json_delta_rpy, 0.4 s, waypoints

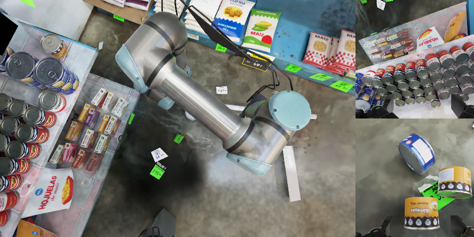R 470 -249 82, -6 -33 -94, -98 18 0, 87. L 373 367 918, 47 1 -88, -1 100 0, 88. Camera 153 -4 1340, 11 -13 -99, -77 -64 0

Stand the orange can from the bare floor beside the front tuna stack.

{"right": {"position": {"x": -5.5, "y": -13.2, "z": -55.3}, "rotation": {"roll": -0.3, "pitch": 0.2, "yaw": 0.2}}}
